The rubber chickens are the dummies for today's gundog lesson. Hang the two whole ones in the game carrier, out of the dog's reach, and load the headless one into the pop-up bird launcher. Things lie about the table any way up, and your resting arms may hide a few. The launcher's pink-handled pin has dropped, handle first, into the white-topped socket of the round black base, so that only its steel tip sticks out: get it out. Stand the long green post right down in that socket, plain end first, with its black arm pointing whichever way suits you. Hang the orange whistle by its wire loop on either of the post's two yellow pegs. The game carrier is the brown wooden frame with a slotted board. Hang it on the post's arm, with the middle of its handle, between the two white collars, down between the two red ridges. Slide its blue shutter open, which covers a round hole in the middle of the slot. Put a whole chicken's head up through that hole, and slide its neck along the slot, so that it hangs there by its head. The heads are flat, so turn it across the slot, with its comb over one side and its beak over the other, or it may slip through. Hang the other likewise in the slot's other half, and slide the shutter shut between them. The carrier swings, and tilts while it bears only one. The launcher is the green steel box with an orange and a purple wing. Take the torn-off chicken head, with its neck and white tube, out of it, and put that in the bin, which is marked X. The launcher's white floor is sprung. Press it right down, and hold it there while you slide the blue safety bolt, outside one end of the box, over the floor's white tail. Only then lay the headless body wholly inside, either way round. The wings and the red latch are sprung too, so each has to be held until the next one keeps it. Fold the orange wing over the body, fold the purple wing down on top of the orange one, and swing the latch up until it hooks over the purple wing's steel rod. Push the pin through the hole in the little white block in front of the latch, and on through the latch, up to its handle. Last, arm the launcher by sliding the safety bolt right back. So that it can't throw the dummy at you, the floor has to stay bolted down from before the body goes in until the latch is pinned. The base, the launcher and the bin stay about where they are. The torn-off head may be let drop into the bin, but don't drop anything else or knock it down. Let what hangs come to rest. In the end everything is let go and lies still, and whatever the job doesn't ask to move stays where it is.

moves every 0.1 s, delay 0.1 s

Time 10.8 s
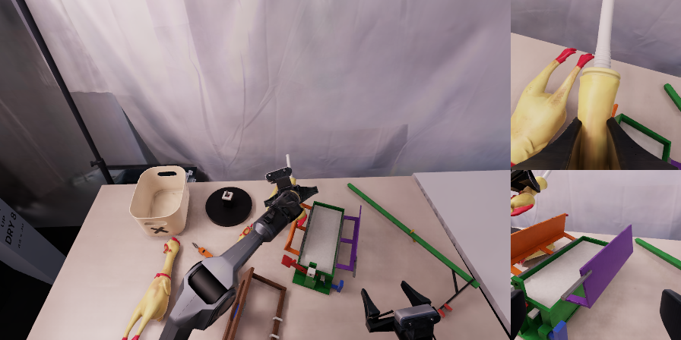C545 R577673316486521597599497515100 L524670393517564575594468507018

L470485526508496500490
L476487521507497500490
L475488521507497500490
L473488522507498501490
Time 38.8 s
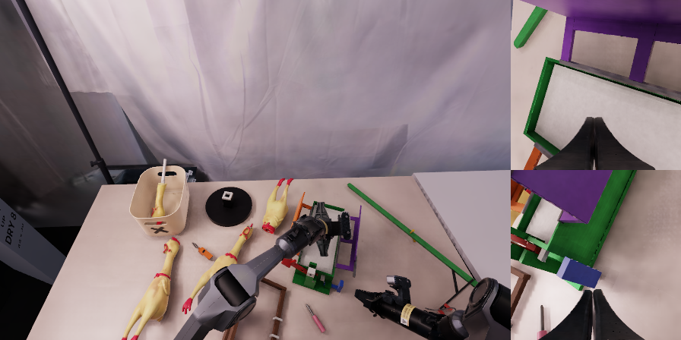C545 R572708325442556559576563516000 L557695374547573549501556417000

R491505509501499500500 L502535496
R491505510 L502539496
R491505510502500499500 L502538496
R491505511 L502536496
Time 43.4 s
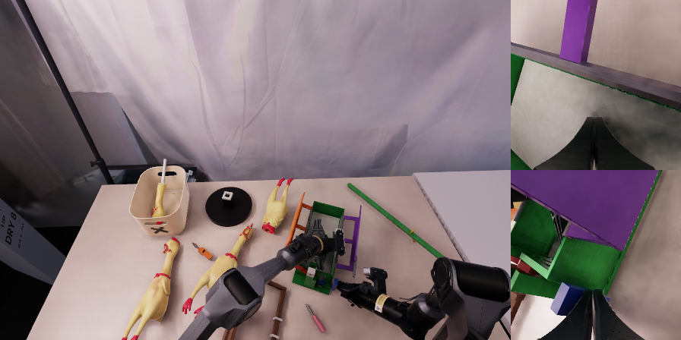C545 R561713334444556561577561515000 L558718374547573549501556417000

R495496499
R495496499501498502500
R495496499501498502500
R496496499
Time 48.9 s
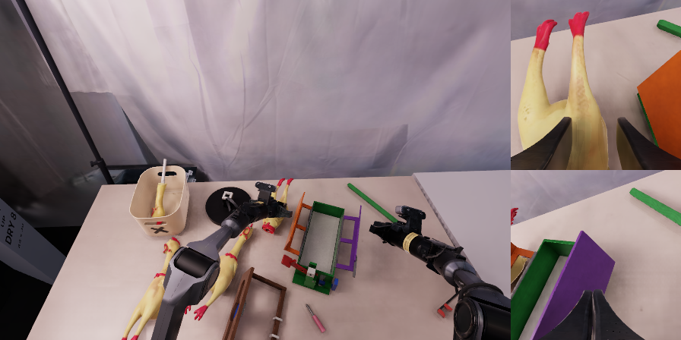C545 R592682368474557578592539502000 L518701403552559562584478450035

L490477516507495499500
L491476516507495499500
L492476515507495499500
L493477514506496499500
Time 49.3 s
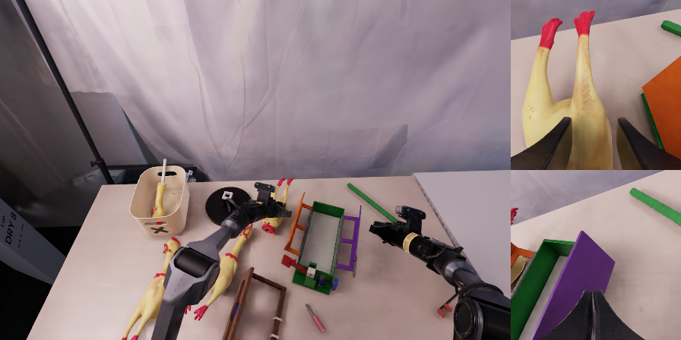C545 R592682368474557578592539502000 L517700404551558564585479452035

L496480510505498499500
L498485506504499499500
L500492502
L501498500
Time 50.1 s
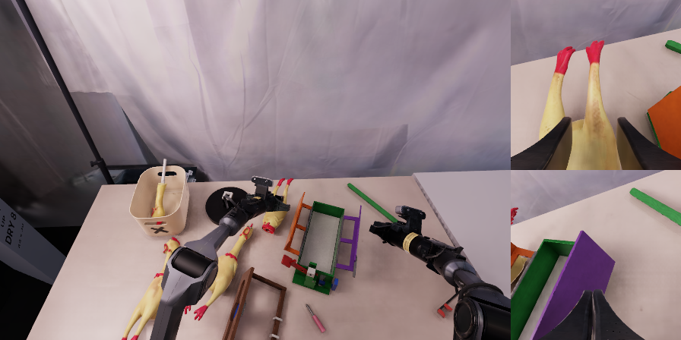C545 R592682368474558578592539502000 L515695407550554568586481453035

hold
hold
L508509508499500498500
L514515514498501497500
L516520517498501496500
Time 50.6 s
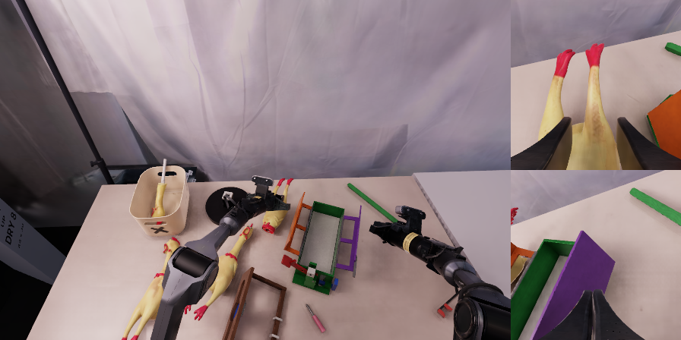C545 R592682368474558578592539502000 L517695410550552569586479453035

L512520510497501498500
L511517508
L511513508
L512511507
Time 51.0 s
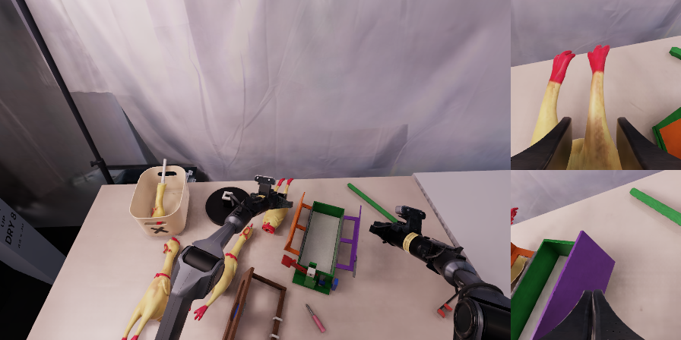C545 R592682368474558578592539502000 L520700414551552568586477454035

L511512505
L509511504
L507510502
L506510502
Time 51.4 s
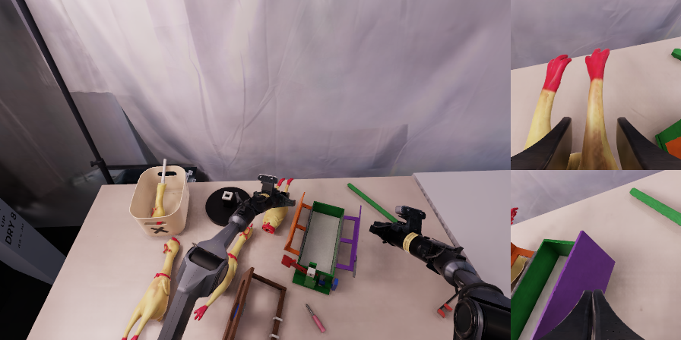C545 R592682368474558578592539502000 L522702417551552568585477453035

L507509502
L508510503
L506509501
L504508499
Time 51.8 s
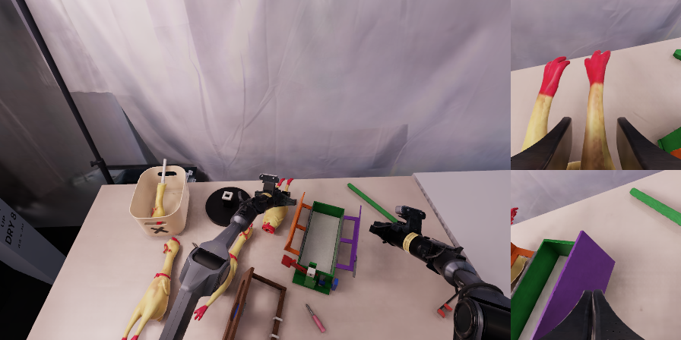C545 R592682368474558578592539502000 L524704418552552568585476453035

L503506498
L503505498
L503505498
L502505498
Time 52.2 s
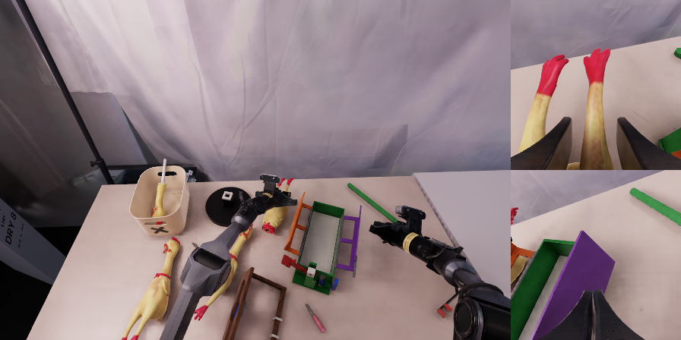C545 R592682368474558578592539502000 L524704418552553567585477453035

L501503499
L500501500500501500465
L500500500500500500465
L500499500500500500480
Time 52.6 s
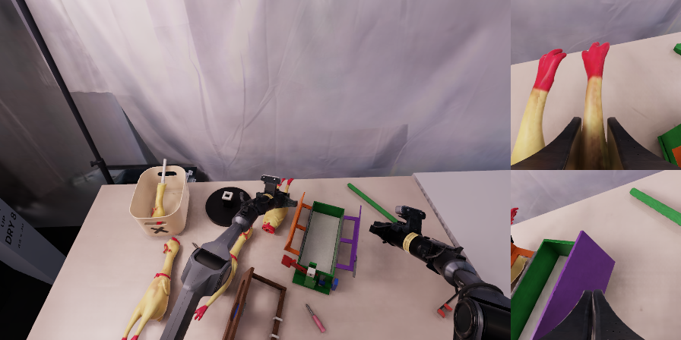C545 R592682368474558578592539502000 L524705418552553567585477453017

L499499501500500499483
L500499501500500499484
L500500500500500499485
L500500500500500499485
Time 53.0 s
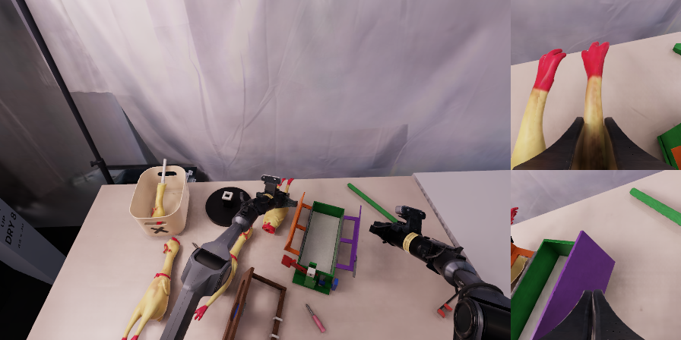C545 R592682368474558578592539502000 L525705418552553567585477452015

hold
hold
hold
hold
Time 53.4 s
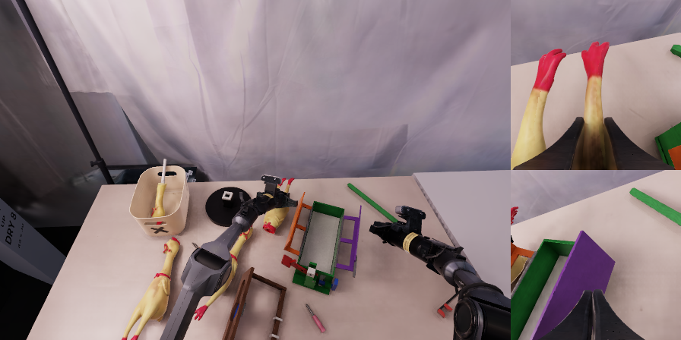C545 R592682368474558578592539502000 L525705418553553567584476452015

hold
L498491498
L497481496
L497472494
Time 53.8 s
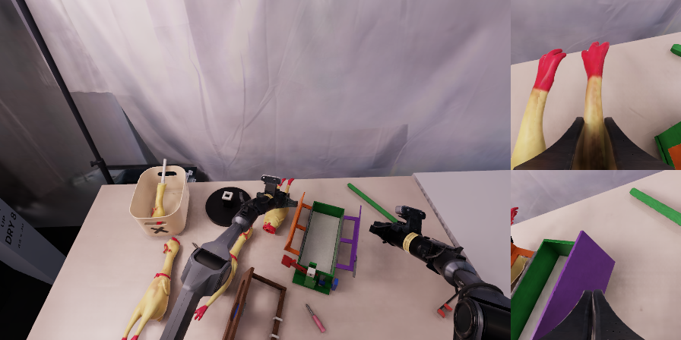C545 R592682368474558578592539502000 L525705417553553566584476452015

L498465494
L498460494
L498460494
L498472496
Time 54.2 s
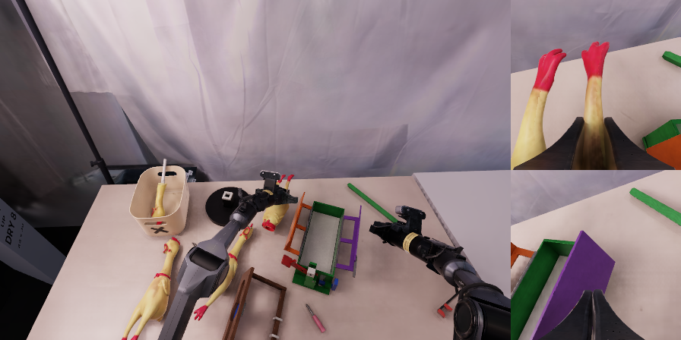C545 R592682368474558578592539502000 L524695415553553566585475453015

L499483497
L499491499
L499494499
L500493500
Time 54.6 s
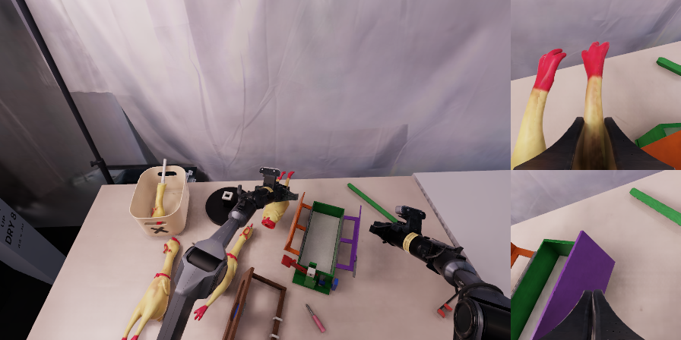C545 R592682368474558578592539502000 L524692415553553566585475453015

L500493500
L500493500
L500493500
L500494500
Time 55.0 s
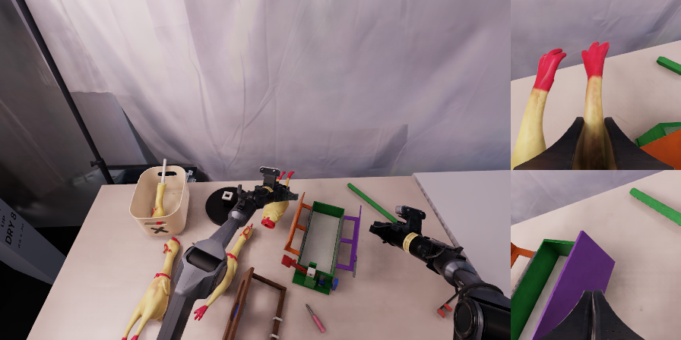C545 R592682368474558578592539502000 L524691415553553566585476452015

L500498500
hold
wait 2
L506480495502500502490
L512458490505500503490
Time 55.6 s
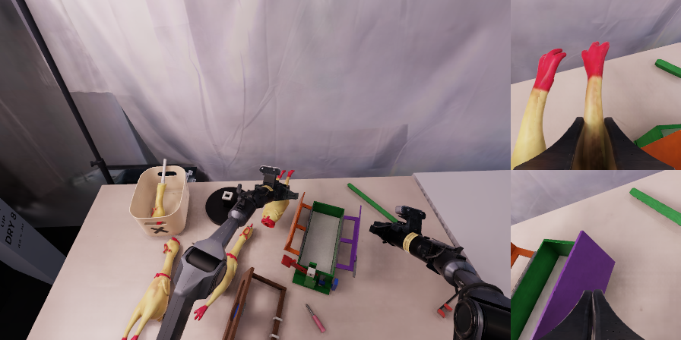C545 R592682368474558578592539502000 L523690415552553567585476453015

L516439486506499502490
L518427483508498500490
L522430478507497498490
L524438474505495497490
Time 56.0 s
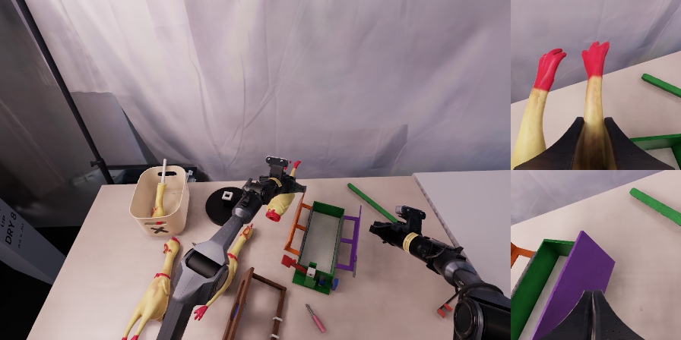C545 R592682368474558578592539502000 L529669410550549571586482452015

L529459472502496497490
L532475471501496497490
L532486472500497497490
L532497473499498497490
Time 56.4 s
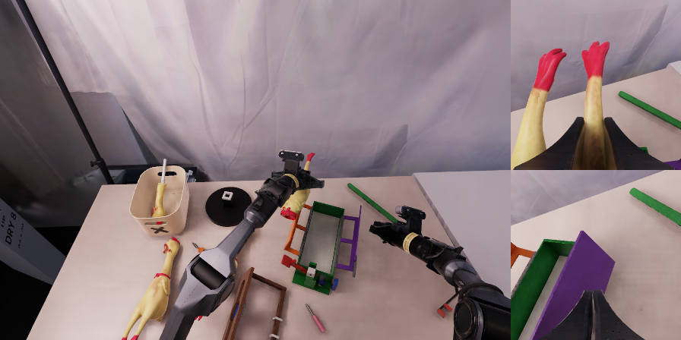C545 R592682368474558578592539502000 L540659400548547574587480456015

L531504473498498497490
L531508474498498497490
L521508482
L519518484498499500490
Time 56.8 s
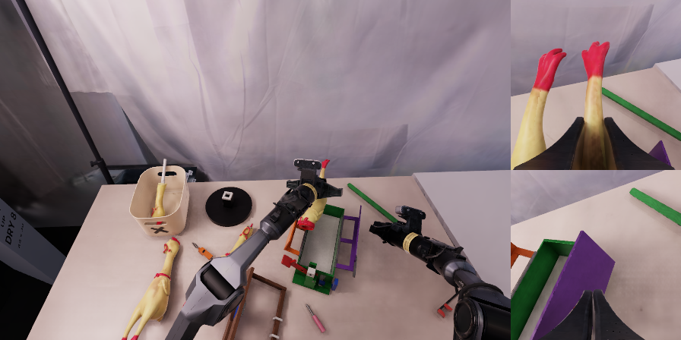C545 R592682368474558578592539502000 L551658392549546574587476458015

L519529484497499501490
L520533483496498501490
L518528487497499501490
L515525489498499501490
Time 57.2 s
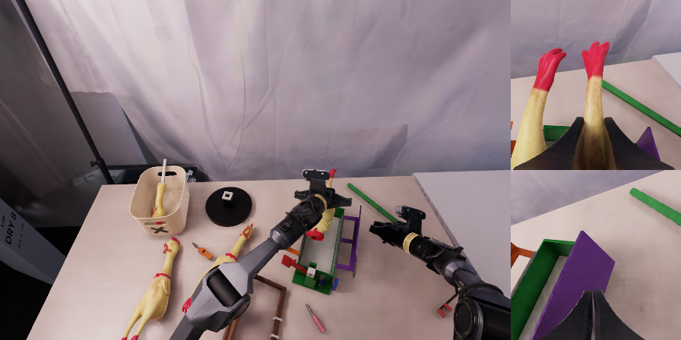C545 R592682368474558578592539502000 L556666386547549573588475461015

L510524492498499501490
L507523494
L506522495498499501490
L506519496
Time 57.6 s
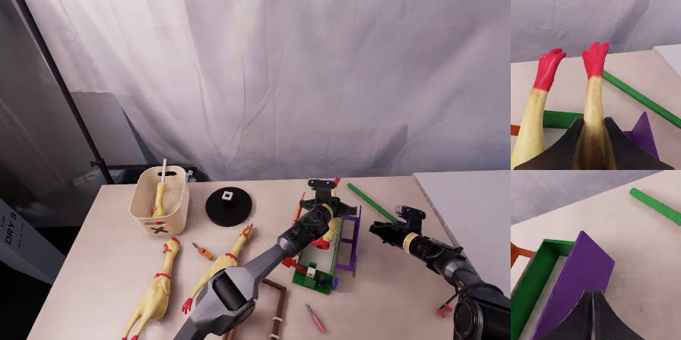C545 R592682368474558578592539502000 L558672384545551573589475463015

L507516496
L507515496499500501490
L506514496
L505514496
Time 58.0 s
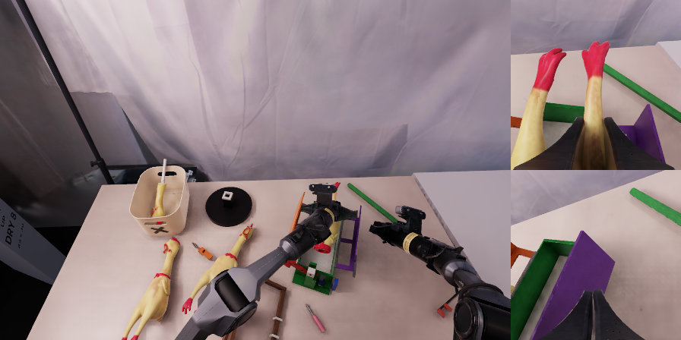C545 R592682368474558578592539502000 L559675383544552573590474464015

L505513496
L505510498
L504507499
L503506499
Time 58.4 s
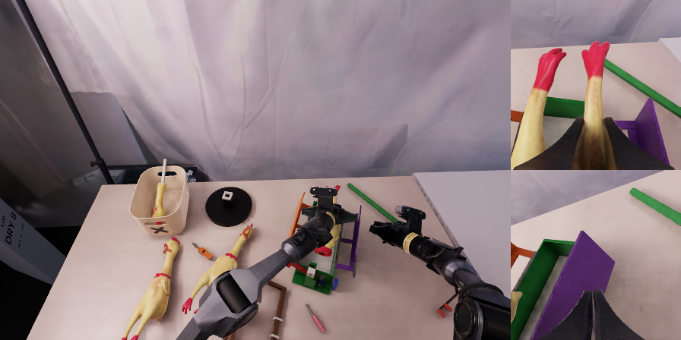C545 R592682368474558578592539502000 L559677382544553573590474465015

L503505499
L503505499
L503504499
L503505499
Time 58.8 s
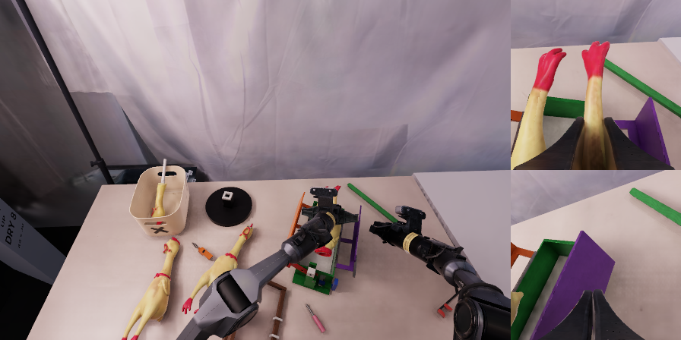C545 R592682368474558578592539502000 L560677382544552573590475464015

L502504499
L501503500
hold
hold
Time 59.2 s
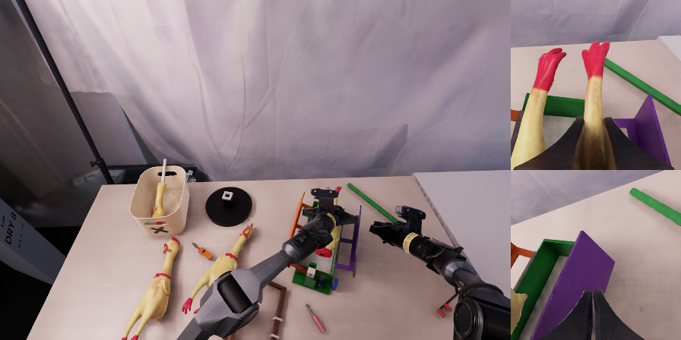C545 R592682368474558578592539502000 L560679382544553573590475464015

hold
hold
L499514501499500501490
L498529501499499502490
L498539501
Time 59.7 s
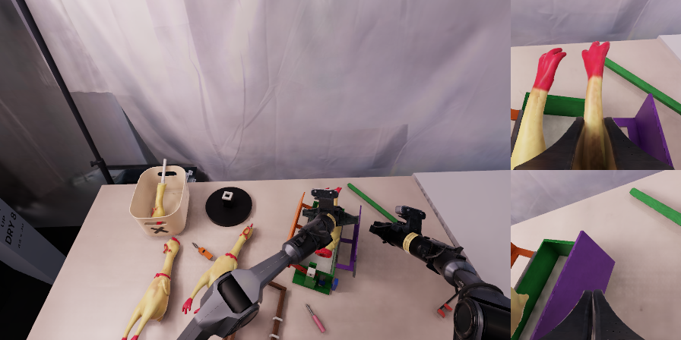C545 R592682368474558578592539502000 L560681382544553573590475464015

L498540501
L500532500
L501517500
L501512500
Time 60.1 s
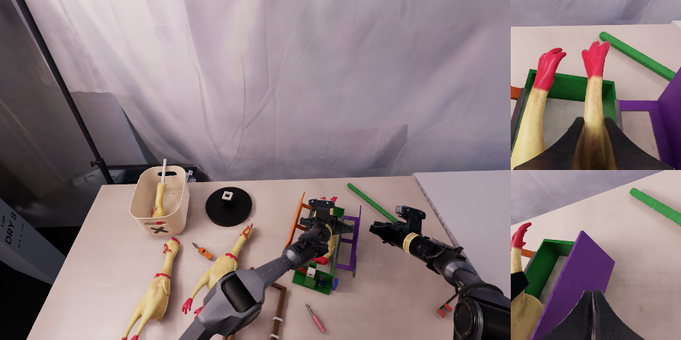C545 R592682368474558578592539502000 L559693382542554572591476465015

L501511500
L500513499
L500514499
L500512499
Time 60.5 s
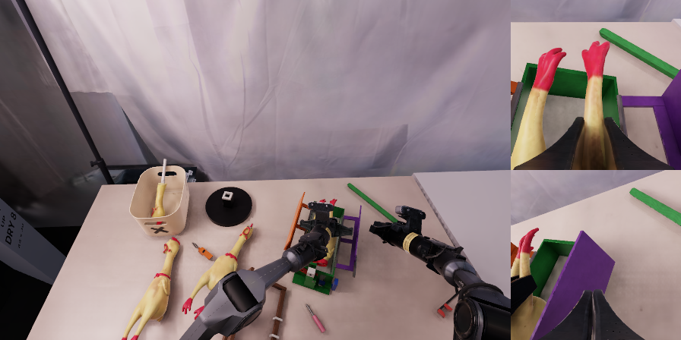C545 R592682368474558578592539502000 L560697382543554573590476464015

L500510500
L499510500
L499510500
L499509500
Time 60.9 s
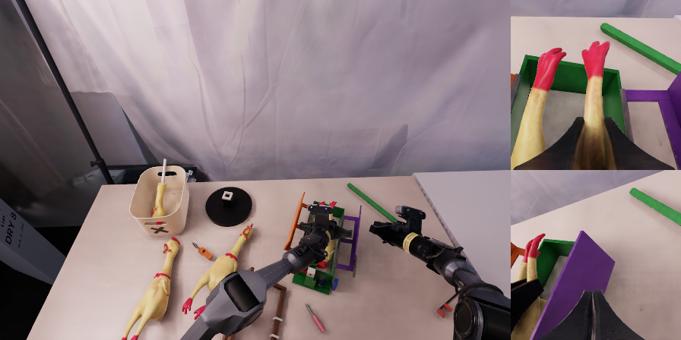C545 R592682368474558578592539502000 L560700382543553573590476464015

L499506500
L499503500
L499502499500500500518
L499502499500500500518
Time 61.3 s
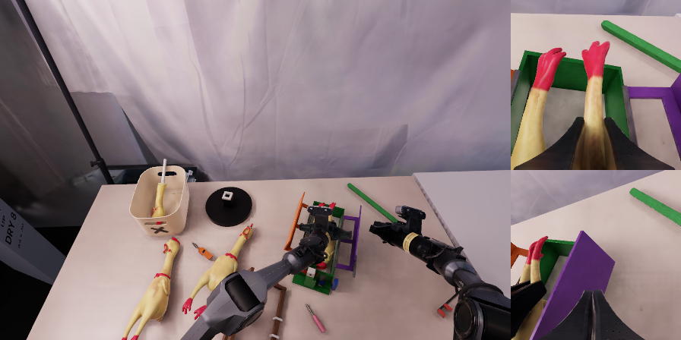C545 R592682368474558578592539502000 L560701382543553573590476464018

L499502500500500501513
hold
hold
hold
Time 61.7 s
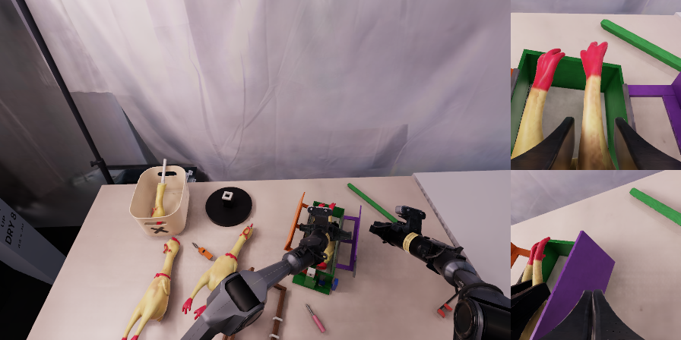C545 R592682368474558578592539502000 L560701382543553572590476463031

hold
hold
hold
hold
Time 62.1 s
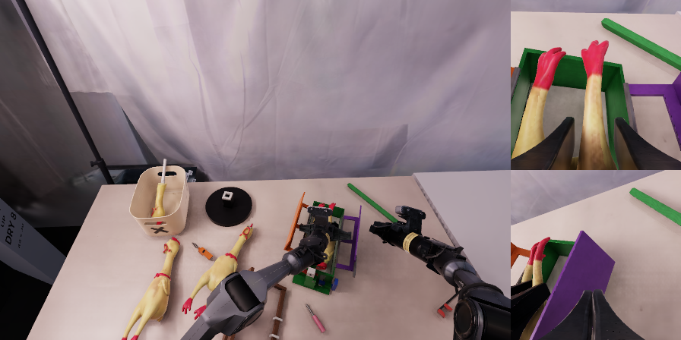C545 R592682368474558578592539502000 L560701382543554572590476464031

hold
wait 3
L493493490
L486486480
L484476473501500501469
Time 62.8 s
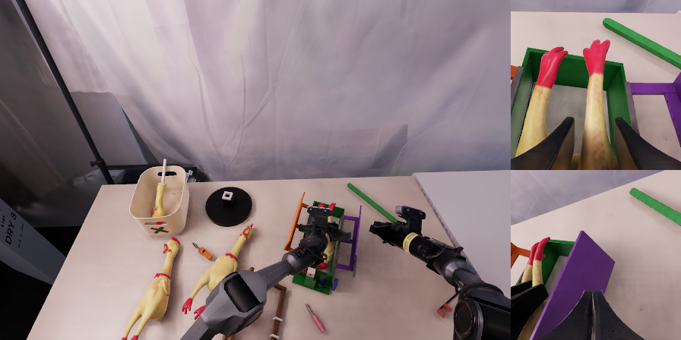C545 R592682368474558578592539502000 L557700380542555573591478465031

L486469471503501502469
L486462476505502509484
L483458483507502516500
L472465491503501520500
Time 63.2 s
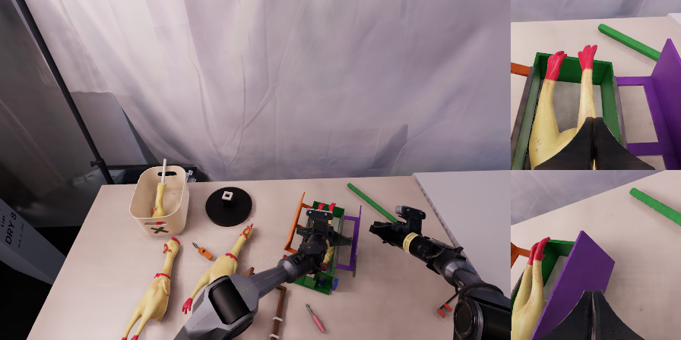C545 R592682368474558578592539502000 L554688371540554574591486462000

L463473496498500519500
L464480498495499515500
L461487503492499512500
L457491507489499510500
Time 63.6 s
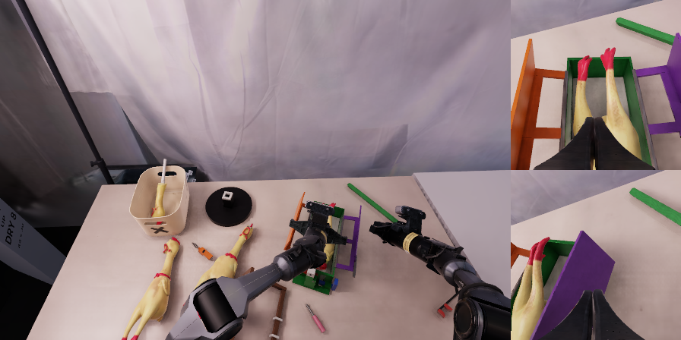C545 R592682368474558578592539502000 L544680369528564572592502462000

L455494508488500509500
L454497508486502506500
L455499508485504504500
L462501506486505502500
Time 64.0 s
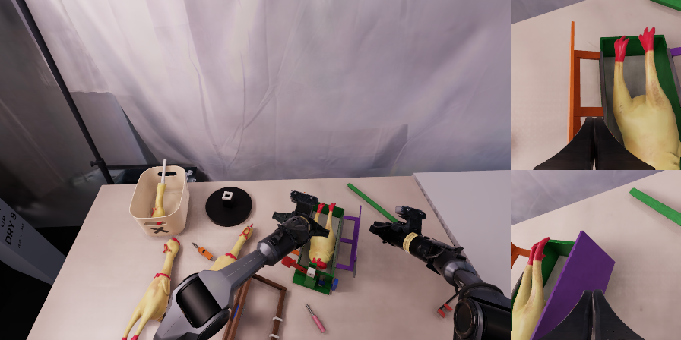C545 R592682368474558578592539502000 L529678371524576560592503460000

L465506504485508500500
L467509504485512499500
L473511502486516496500
L479514500487519495500
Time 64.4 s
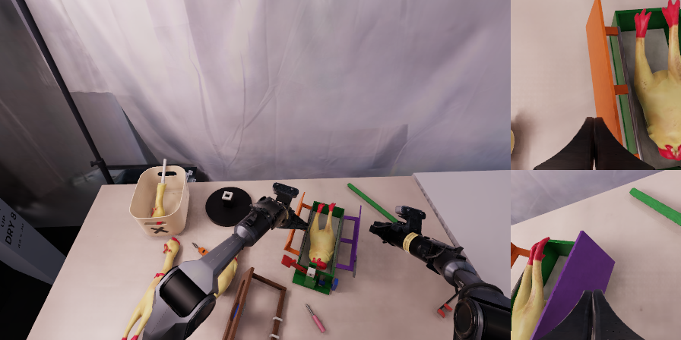C545 R592682368474558578592539502000 L518680373531585543586494450000

L488517495490520493500
L493519493492519493500
L496519494494514495500
L498518494495510496500
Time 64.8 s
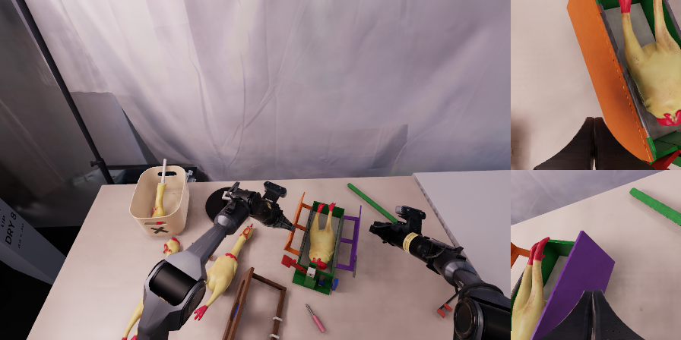C545 R592682368474558578592539502000 L515684372545585528573483433000

L498516494495507496500
L498516495496506497500
L497516495496505497500
L497515495496505498500
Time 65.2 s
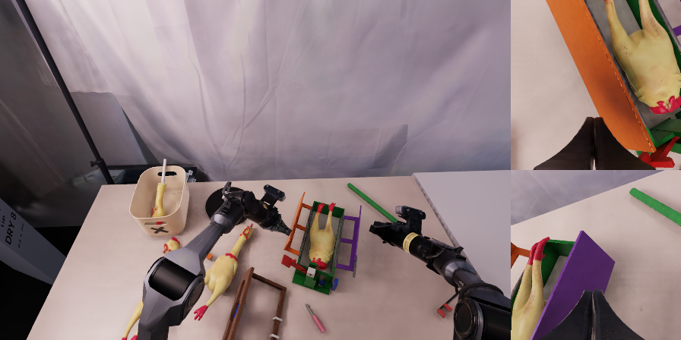C545 R592682368474558578592539502000 L516687370551583521566478428000

L497515495496504497500
L497514496496504498500
L497511497497502499500
L497509498
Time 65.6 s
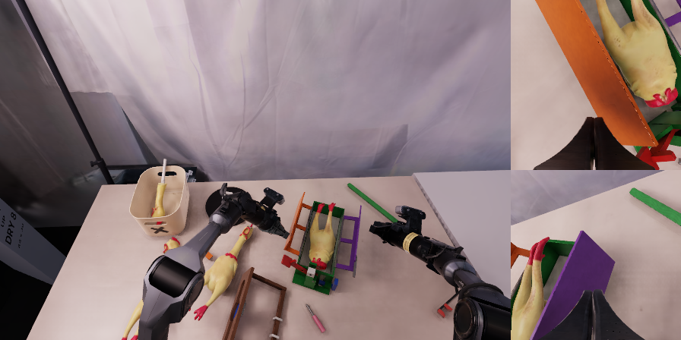C545 R592682368474558578592539502000 L516690369555582517561475425000

L497507499
L496507499
L496507499
L496507500
